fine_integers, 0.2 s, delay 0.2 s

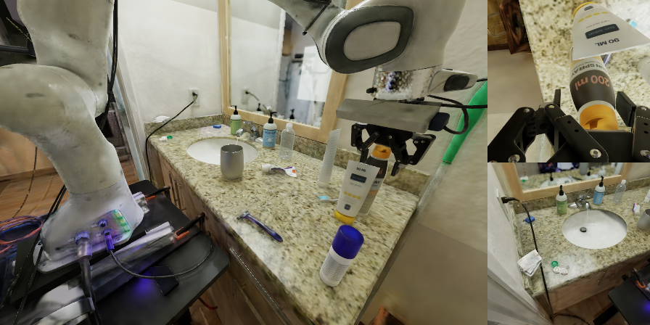R 476 -499 143, 23 -7 -97, 28 96 0, 66. Camera -17 -508 327, 66 61 -44, 68 -73 2
47588,-49882,14252,4174,28743,-568,6584

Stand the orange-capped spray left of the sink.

47378,-49456,14468,4172,28694,-557,861
